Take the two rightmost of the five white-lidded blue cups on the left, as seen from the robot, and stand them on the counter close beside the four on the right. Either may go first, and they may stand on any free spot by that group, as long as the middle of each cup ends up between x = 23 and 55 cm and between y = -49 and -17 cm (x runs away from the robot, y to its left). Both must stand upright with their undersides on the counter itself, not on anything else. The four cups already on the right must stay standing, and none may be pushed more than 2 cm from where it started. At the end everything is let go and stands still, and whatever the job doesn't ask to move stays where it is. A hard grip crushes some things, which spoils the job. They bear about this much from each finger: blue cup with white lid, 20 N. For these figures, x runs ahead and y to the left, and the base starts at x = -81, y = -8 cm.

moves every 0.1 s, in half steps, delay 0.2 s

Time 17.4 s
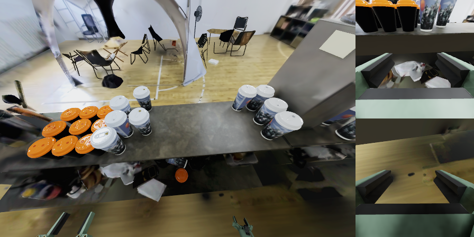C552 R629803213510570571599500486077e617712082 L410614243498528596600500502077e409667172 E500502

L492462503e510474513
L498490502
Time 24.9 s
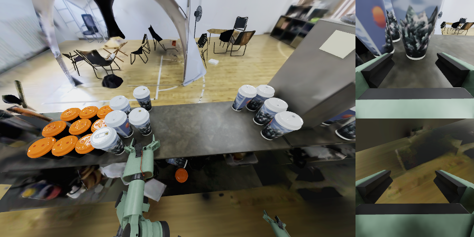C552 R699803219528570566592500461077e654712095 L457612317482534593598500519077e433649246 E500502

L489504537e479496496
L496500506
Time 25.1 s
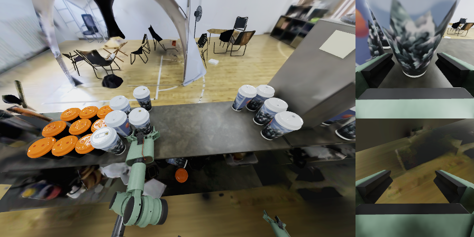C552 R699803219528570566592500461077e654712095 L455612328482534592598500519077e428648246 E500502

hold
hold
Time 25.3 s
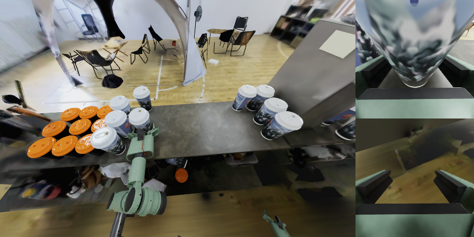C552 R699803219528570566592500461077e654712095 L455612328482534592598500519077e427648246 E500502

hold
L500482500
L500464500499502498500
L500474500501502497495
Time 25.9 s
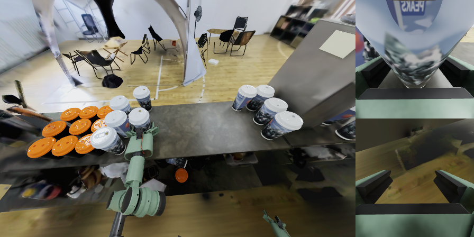C552 R699803219528570566592500461077e654712095 L455608328483534593598499518075e428645247 E500502

hold
hold
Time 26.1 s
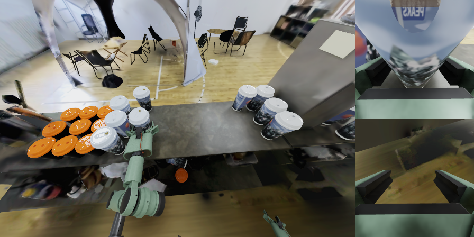C552 R699803219528570566592500461077e654712095 L455608328483534593598499518072e428645247 E500502

hold
L500498500500500500495
L500498500500500500495
L498498501500500500495
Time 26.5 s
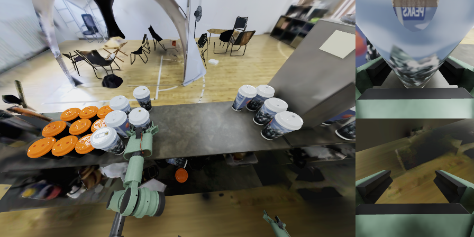C552 R699803219528570566592500461077e654712095 L455608328483534593598499518071e428645247 E500502

L500500500500500500495
L500500500500500500495
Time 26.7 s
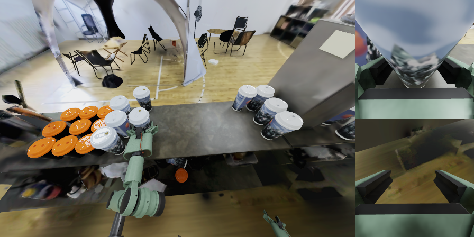C552 R699803219528570566592500461077e654712095 L455608328483534593598499518069e428645247 E500502

hold
L500490500500500500507
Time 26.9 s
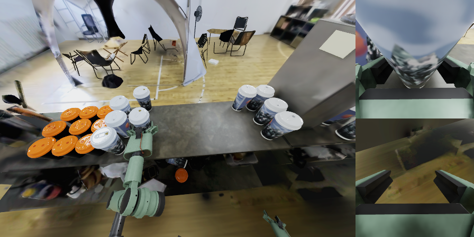C552 R699803219528570566592500461077e654712095 L455608328483533593598499518067e428645247 E500502

L500484500
L512472493
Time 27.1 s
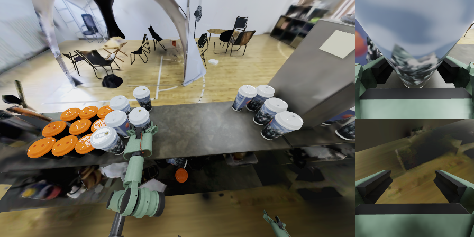C552 R699803219528570566592500461077e654712095 L455608328483534593598499518067e428644247 E500502

L524460486
L537452479
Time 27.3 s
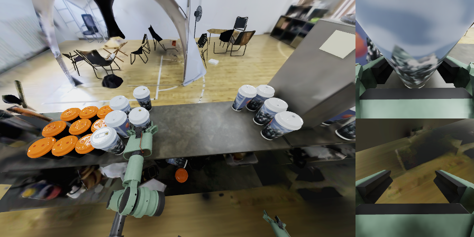C552 R699803219528570566592500461077e654712095 L455606328483535592598499519067e430642248 E500502

L542448476
L525468488
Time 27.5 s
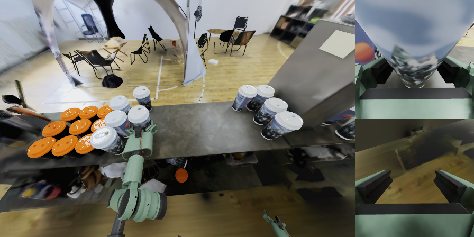C552 R699803219528570566592500461077e654712095 L458601325482535592598499519067e434638250 E500502

L507488497
hold
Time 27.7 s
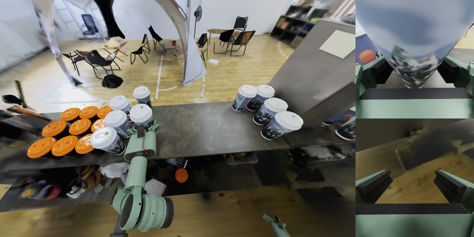C552 R699803219528570566592500461077e654712095 L462597324483535592598499518067e438635251 E500502

hold
hold
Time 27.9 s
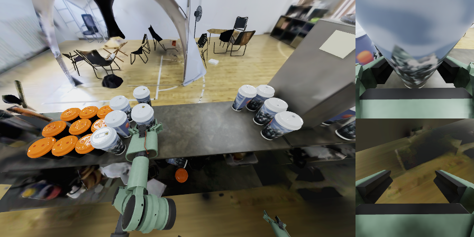C552 R699803219528570566592500461077e654712095 L462598324483535592598499518067e438634251 E500502

hold
L511498506e507498501
L541498522500506500500e525498503
L584496541497514499500e546496503
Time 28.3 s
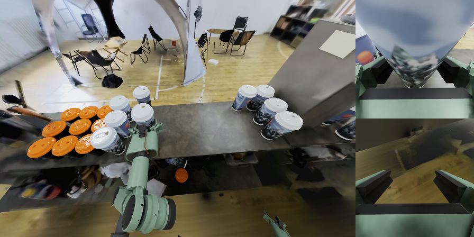C552 R699803219528570566592500461077e654712095 L463597324483534592598500518067e439634251 E500502

L625496557497522499500e570492502
L659496563499526498500e586492500
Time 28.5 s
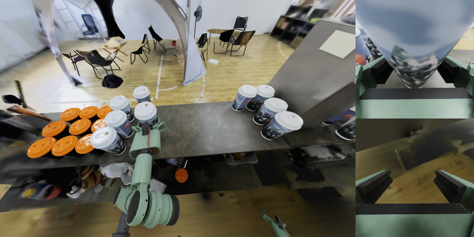C552 R699803219528570566592500461077e654712095 L474597331489536593599499512067e445634251 E500502

L689498561499530498500e601488493
L710500555499534498500e609482488
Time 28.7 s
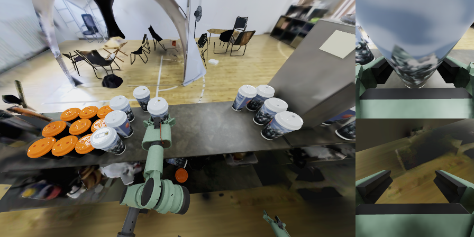C552 R699803219528570566592500461077e654712095 L487597336496536593600499505067e452633251 E500502

L724504541499534498500e611478481
L728506524500534500500e612474474
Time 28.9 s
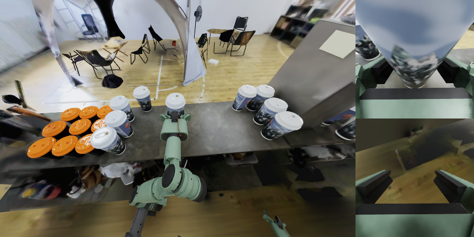C552 R699803219528570566592500461077e654712095 L509598343508537593600498492067e463631250 E500502

L723508506502534499500e606474468
L706510492502530499500e595476463
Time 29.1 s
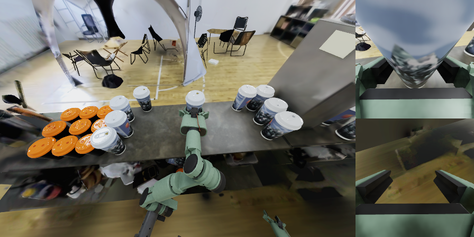C552 R699803219528570566592500461077e654712095 L534599346520537591598499479067e475629247 E500502

L684510479503526501500e584476463
L652508475504522500500e568480466
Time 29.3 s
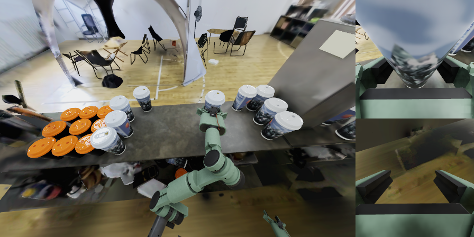C552 R699803219528570566592500461077e654712095 L557601346530536588595498468067e486626243 E500502

L609506477503516501500e550486473
L562504483503510501500e528490484
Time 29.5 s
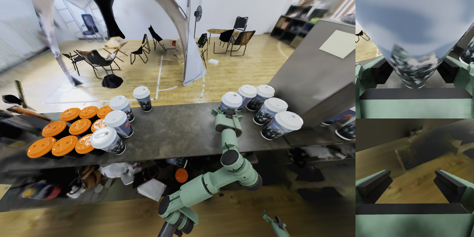C552 R699803219528570566592500461077e654712095 L574602344538535586592499460067e494624240 E500502

L525498492e508498494
L504500500
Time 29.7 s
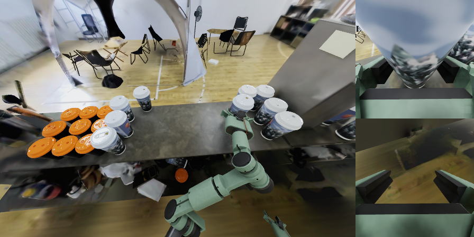C552 R700803218528570566592500461077e654712095 L584603340542535584589500455067e498624238 E500502

hold
hold
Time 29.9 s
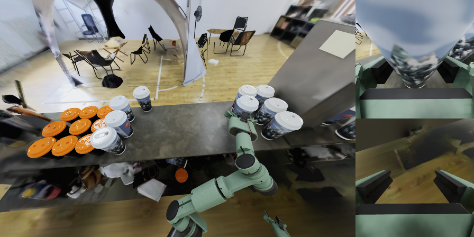C552 R700803218528570566592500460077e654712095 L584603341542535584589500455067e498624238 E500502

hold
hold
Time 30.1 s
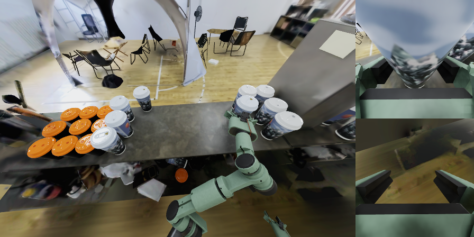C552 R700803218528570566592500460077e654712095 L584603341542535584589500455067e498624238 E500502

L504512500e502506499
L512540502e503526497
L513548501e502530495
L506526500e501514497
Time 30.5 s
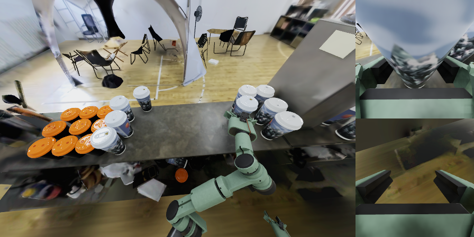C552 R700803218528570566592500460077e654712095 L584607342541534584590500456067e498627238 E500502

L502508499
hold
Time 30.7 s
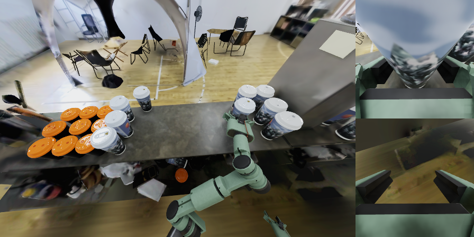C552 R700803218528570566592500461077e654712095 L584608342542533585590500456067e498628237 E500502

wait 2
L500502500498500501514
L500500500498500501508
L500500500500500500506
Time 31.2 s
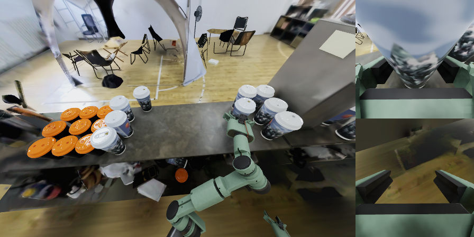C552 R700803218528570566592500461077e654712095 L585608342542534585590500456068e498628237 E500502

hold
hold
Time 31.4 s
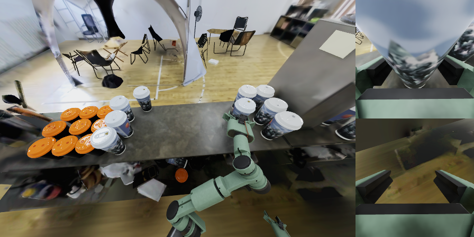C552 R700803218528570566592500461077e654712095 L585608342542534584590500456073e498628237 E500502

hold
hold
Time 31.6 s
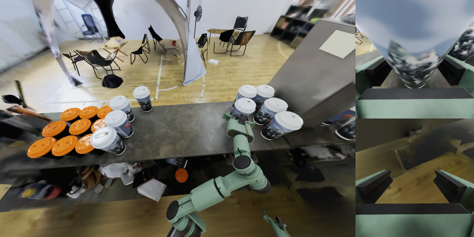C552 R700803218528570566592500461077e654712095 L585608342542534584590500456073e498628237 E500502

L498508496
L498518494
L494518490
L492516486
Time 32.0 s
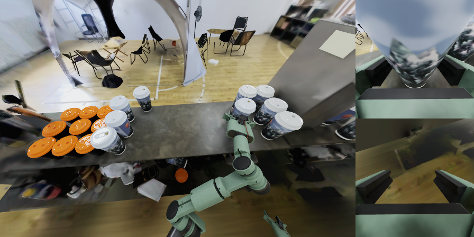C552 R700803218528570566592500461077e654712095 L585610341542533584590501455073e498630237 E500502

L490508480
L488500477
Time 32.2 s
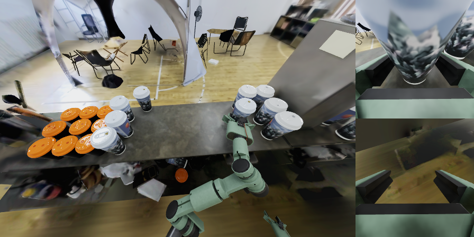C552 R700803218528570566592500461077e654712095 L584611339542533584589501455073e497632237 E500502

L492498486
L485482474
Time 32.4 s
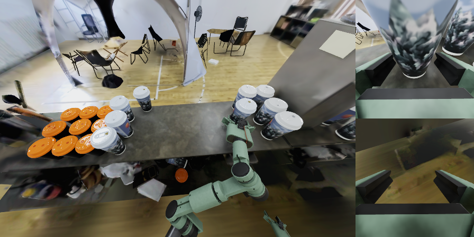C552 R700803218528570566592500461077e654712095 L584612336542534584589501455073e496634237 E500502

L476464453
L475460450
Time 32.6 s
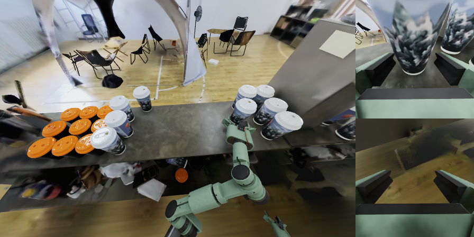C552 R700803218528570566592500461077e654712095 L582610332542534584589500455073e496635238 E500502

L473460451
L484478472
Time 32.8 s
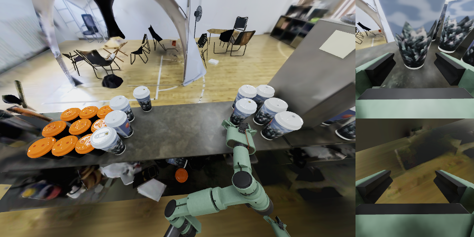C552 R700803218528570566592500461077e654712095 L579605326542534584589500455073e495635238 E500502

L497494493
hold
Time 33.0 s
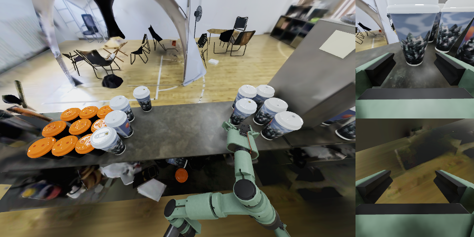C552 R700803218528570566592500461077e654712095 L578602324542533584589500455073e495635238 E500502

hold
L478502515498494501500e488496507
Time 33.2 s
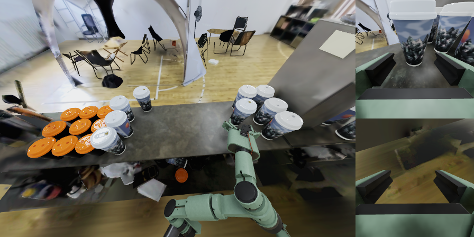C552 R700803218528570566592500461077e654712095 L578603324542533584589500455073e495634238 E500502

L415512550496478502500e460488523
L335520588494458502500e424482540
L264524611495440504500e393470549
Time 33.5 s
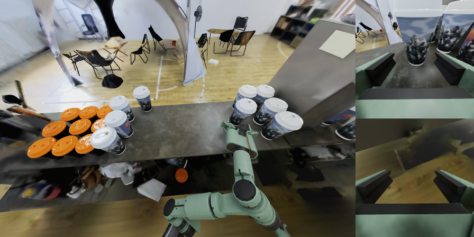C552 R700803218528570566592500460077e654712095 L570604328536535586592500461073e491633241 E500502

L210526609497428503500e370466547
L170522591499420503500e358464539
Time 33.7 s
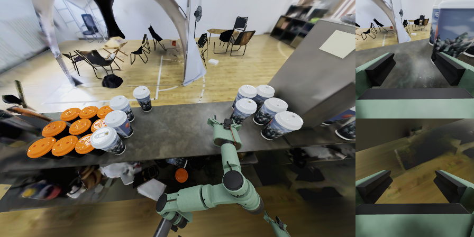C552 R700803218528570566592500460077e654712095 L546607340516537592599500483073e480630246 E500502

L168516560503420503500e360466528
L196508529506428504500e374470515
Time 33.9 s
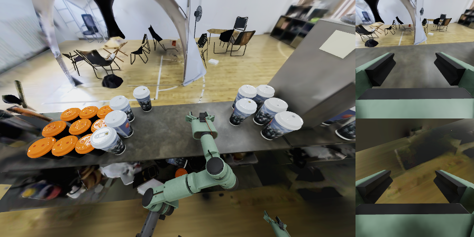C552 R700803218528570566592500460077e654712095 L511610351488538592599500513073e466626250 E500502

L259504504506444504500e400478505
L353500496505466502500e440486501
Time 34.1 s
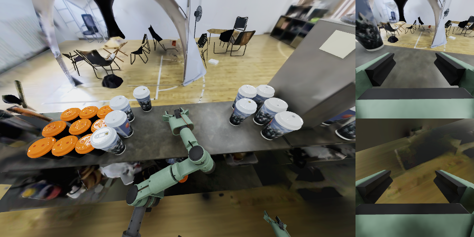C552 R700803218528570566592500461077e654712095 L477611354463536586592500540073e452623252 E500502

L447498498503488501500e478494498
L493498499
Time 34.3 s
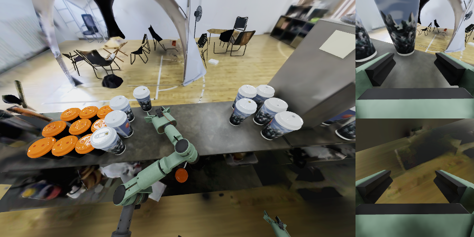C552 R699803219528570566592500461077e654712095 L457611354449534579584500554073e444622252 E500502

hold
hold
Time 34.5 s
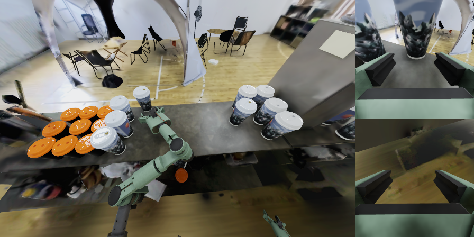C552 R699803219528570566592500461077e654712095 L456611353449533579584500555073e442621252 E500502

hold
hold
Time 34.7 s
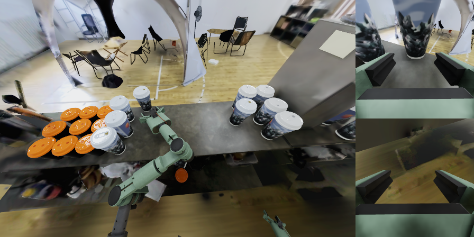C552 R699803219528570566592500461077e654712095 L456611354449533579584500554073e443621252 E500502

L490502523e503496501
L464506571e506492500
L443510599e509490501
L449510577e509490501
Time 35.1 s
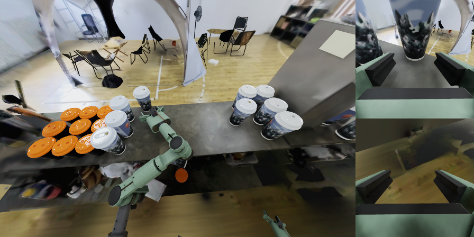C552 R699803219528570566592500461077e654712095 L453612361449533579584500554073e443621252 E500502

L478502531e504494500
L497498503
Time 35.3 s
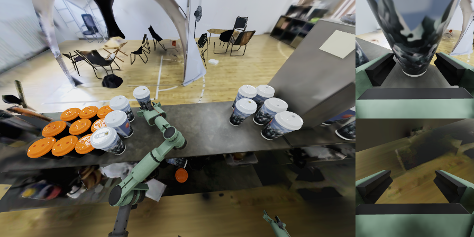C552 R699803219528570566592500461077e654712095 L446614370448533579584500555073e444620252 E500502

hold
hold
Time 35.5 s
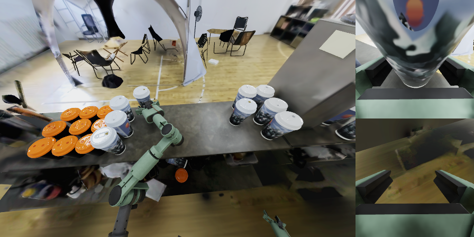C552 R699803219528570566592500461077e654712095 L446613370449533579584500554073e444620252 E500502

hold
hold
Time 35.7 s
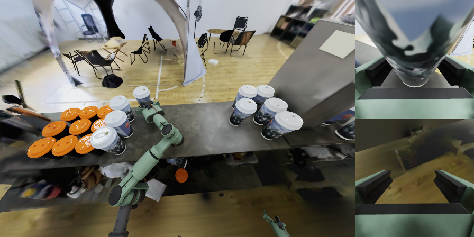C552 R699803219528570566592500461077e654712095 L446613370449534579584500554073e444619252 E500502

L498482501
L498464501497500499500
L500474500497500499496
L503492501
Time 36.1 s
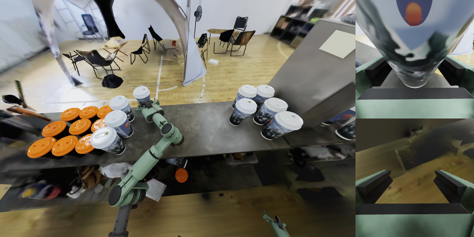C552 R699803219528570566592500461077e654712095 L446610370449534579584501554073e445618252 E500502

hold
hold
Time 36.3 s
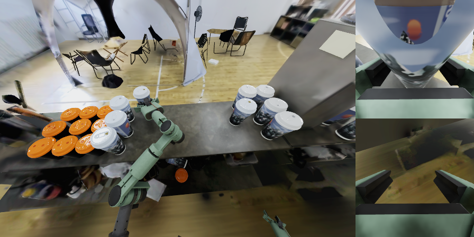C552 R699803219528570566592500461077e654712095 L446608370449534579584500554072e446616252 E500502

hold
hold
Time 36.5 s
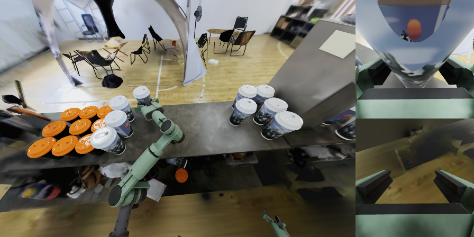C552 R699803219528570566592500461077e654712095 L446608370449534579584500554070e446616252 E500502

hold
L500498500502500499495
L500500500500500500495
L500500500500500500495
hold
